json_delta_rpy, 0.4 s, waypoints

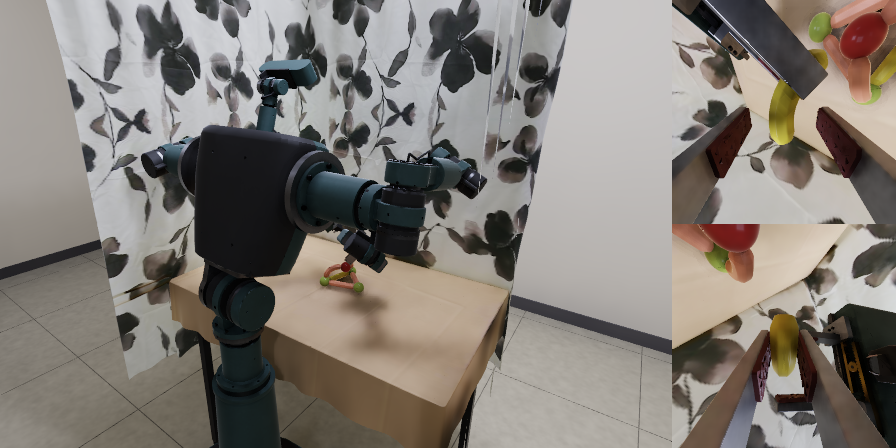R 384 9 142, 62 75 -25, -47 60 65, 17. L 410 18 162, 22 -65 -73, -1 74 -67, 49. Camera -573 -728 656, 72 61 -34, 65 -76 0

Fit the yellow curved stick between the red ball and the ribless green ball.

{"right": {"position": {"x": 0.2, "y": 0.2, "z": 0.2}, "grip": 0.06}, "left": {"position": {"x": -9.1, "y": 30.2, "z": 52.8}, "rotation": {"roll": 0.1, "pitch": 0.1, "yaw": 0.0}, "grip": 0.58}}
